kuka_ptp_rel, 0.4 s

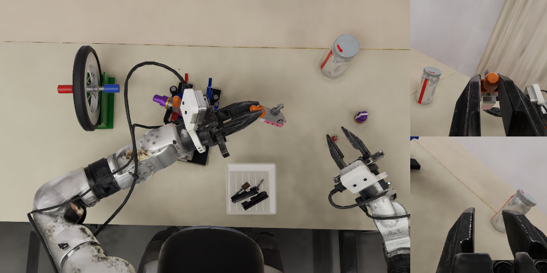R joints 3 -64 13 9 30 -40 14, 295 -231 110, 86 49 -10, 47 -72 52, 26. L joints -55 48 -57 -13 -87 -9 -11, 301 -61 227, 38 -91 18, -88 -29 37, 12. Camera 72 8 938, 25 1 -97, 5 -100 0

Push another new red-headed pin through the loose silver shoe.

R: PTP_REL {A1 -0.31, A2 -0.21, A3 2.90, A4 3.23, A5 13.20, A6 8.68, A7 9.70}
R: GRIP(26.4)
L: PTP_REL {A1 -11.84, A2 4.57, A3 -0.86, A4 7.82, A5 -4.87, A6 17.48, A7 -13.93}
L: GRIP(0.0)
